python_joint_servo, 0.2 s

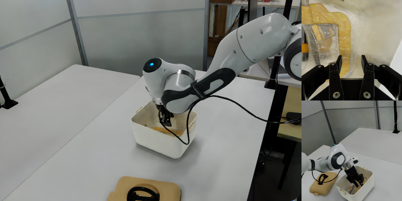R joints 1 12 1 -114 -26 125 2, 597 -49 92, 3 -34 -94, 25 -91 34, 46. Camera 138 710 787, 49 -67 -55, -83 -55 -7
arm.servo_j([0.019, 0.216, 0.019, -1.997, -0.451, 2.187, 0.039])
arm.gripper.move(0.046)

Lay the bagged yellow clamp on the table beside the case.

arm.servo_j([0.019, 0.269, 0.015, -2.005, -0.472, 2.239, 0.069])
